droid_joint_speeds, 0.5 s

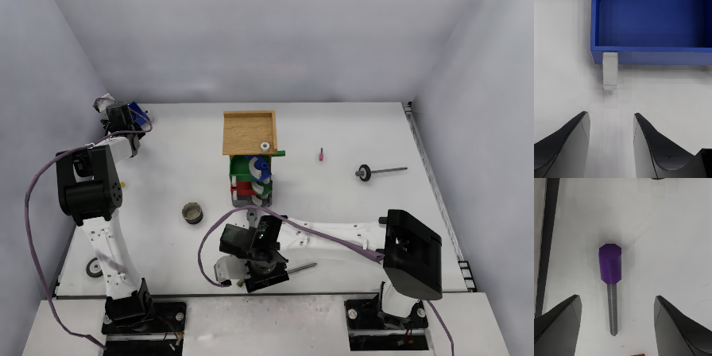R joints 73 101 71 -56 -3 -34, 102 -22 63, -2 7 -100, 96 28 0, 45. L joints 10 128 86 11 -17 -22, 575 451 51, 75 44 -50, 59 -79 19, 28. Camera -109 9 852, 53 -2 -85, -2 -100 1

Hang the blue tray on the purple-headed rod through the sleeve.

[0.00, 0.00, 0.00, 0.00, 0.00, 0.00, 0.51, 0.02, 0.18, 0.18, -0.01, 0.00, 0.02, 0.70]
